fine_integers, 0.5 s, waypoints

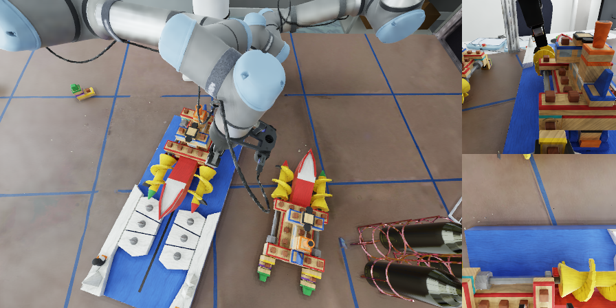R 548 0 184, -9 -24 -97, 94 -35 0, 49. L 370 52 104, 81 -30 -50, -35 -94 0, 31. Camera 795 8 705, -42 7 -91, 6 100 5
54784,-22,18435,24387,17006,-3217,4916,36967,5228,10390,25374,-4602,14588,3096

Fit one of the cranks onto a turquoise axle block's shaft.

54573,-211,14035,24391,16995,-3240,4926,36917,5268,10430,25404,-4559,14613,4
